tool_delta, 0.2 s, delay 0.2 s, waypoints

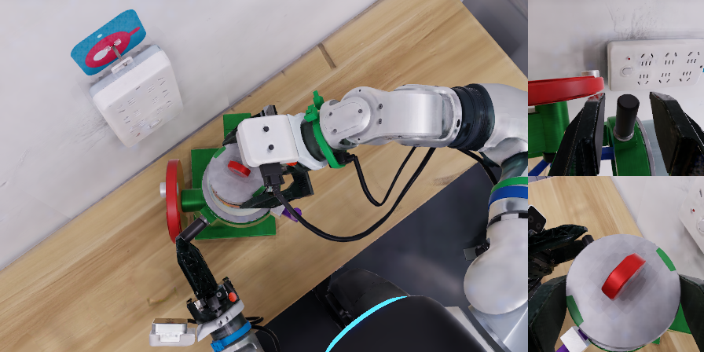R -27 782 172, -77 60 -21, -26 1 97, 71. L -102 868 94, -50 -20 84, 11 -98 -17, 31. Camera 1050, 0 98 21, 100 0 0

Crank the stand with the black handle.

R500500500500501499489 L481497505495500502499
